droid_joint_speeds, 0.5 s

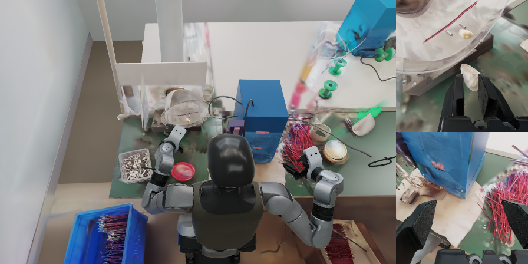R joints 25 -40 -71 -46 33 70 68, 168 -274 182, 75 34 -58, 39 -92 -3, 82. L joints -19 32 -3 -28 -1 59 -28, 344 150 90, 79 -29 -54, -49 -83 -27, 14. Camera -249 104 1060, 53 -3 -85, -3 -100 2

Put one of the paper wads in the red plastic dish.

[0.00, 0.00, 0.00, 0.00, 0.00, 0.00, 0.00, 0.00, 0.93, 0.47, 0.31, -0.40, -0.15, -0.61, -0.65, 0.88]
